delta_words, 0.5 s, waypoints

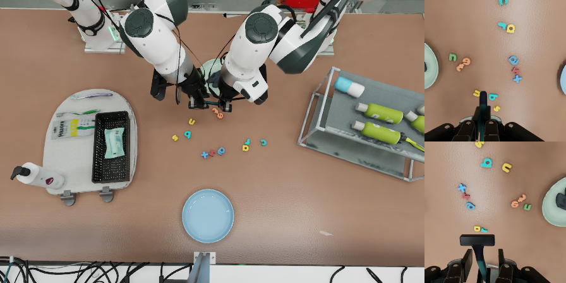R -18 746 399, 37 93 -3, 6 1 100, 38. L 35 754 393, -18 98 1, -1 1 -100, 9. Camera 1035, 1 95 33, 100 -1 0

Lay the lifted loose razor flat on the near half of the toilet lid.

R right 9 down 5 near 4 cw 1 close 38 L right 0 tipaway 0 close 9
